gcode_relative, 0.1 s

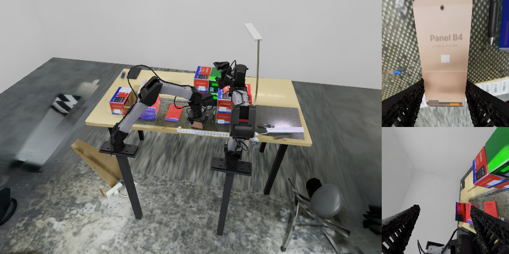R 343 -168 354, 71 71 0, 13 -13 -98, 94. L 272 -88 21, 17 -6 -98, -17 -99 3, 70. Camera -817 -261 976, 73 15 -66, 20 -98 0

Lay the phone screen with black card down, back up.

T1 G91 G1 X0.0 Y0.0 Z0.0 A0.0 B0.0 C0.0 S93.9
T2 G91 G1 X0.0 Y0.0 Z0.0 A0.0 B0.0 C0.0 S59.6
